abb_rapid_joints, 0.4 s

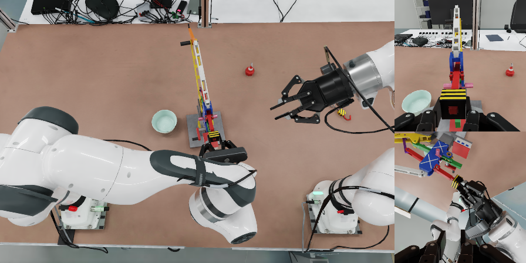R joints 49 -60 -8 -155 46 120 81, 168 -188 486, -17 80 -58, -83 -43 -35, 26. L joints -85 21 -15 -108 63 88 -131, 168 -26 284, 90 18 -39, 18 -98 -3, 35. Camera -124 9 1060, 38 3 -93, 2 -100 -3
T_ROB_R: MoveAbsJ [48.5,-60.4,-8.4,-155.5,45.5,120.1,81.0], vmax, fine, tool0;
T_ROB_R: g_MoveTo 25.5;
T_ROB_L: MoveAbsJ [-85.2,20.8,-15.0,-107.6,63.4,87.7,-131.5], vmax, fine, tool0;
T_ROB_L: g_MoveTo 34.9;

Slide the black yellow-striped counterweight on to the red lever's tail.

T_ROB_R: g_MoveTo 25.8;
T_ROB_L: MoveAbsJ [-84.9,21.4,-14.3,-108.7,65.1,88.4,-133.2], vmax, fine, tool0;
T_ROB_L: g_MoveTo 0.2;
